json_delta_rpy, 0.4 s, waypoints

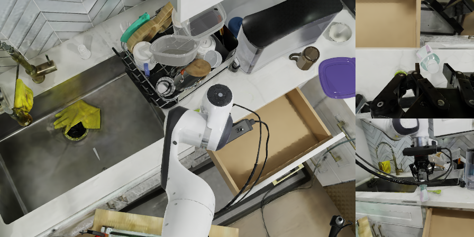R 471 -105 376, -1 -1 -100, -62 79 0, 50. Camera 151 -42 1692, 25 4 -97, 15 -99 0

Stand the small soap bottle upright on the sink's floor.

{"arm": {"position": {"x": -4.7, "y": 0.3, "z": -4.0}, "rotation": {"roll": 0.7, "pitch": -0.5, "yaw": 0.7}}}
